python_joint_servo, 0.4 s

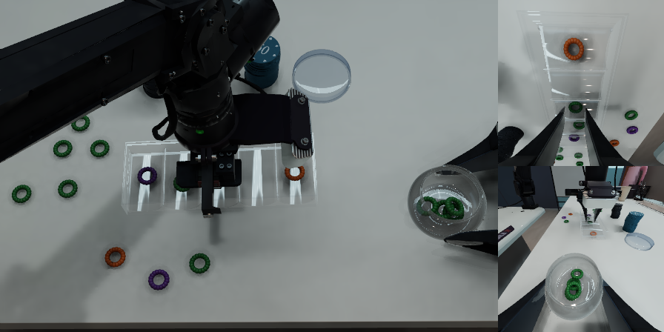R joints -2 111 52 -35 -69 -97, 291 -156 25, 1 94 -35, 100 -1 0, 74. L joints -34 120 94 -63 -1 55, 339 86 23, -1 0 -100, -100 -2 1, 30. Camera 5 3 685, 45 6 -89, 0 -100 -7
right.servo_j([-0.043, 1.941, 0.913, -0.612, -1.210, -1.687])
right.gripper.move(0.074)
left.servo_j([-0.586, 2.092, 1.643, -1.096, -0.026, 0.968])
left.gripper.move(0.030)

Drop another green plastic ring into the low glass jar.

right.gripper.move(0.033)
left.servo_j([-0.588, 2.104, 1.622, -1.060, -0.026, 0.965])
left.gripper.move(0.031)
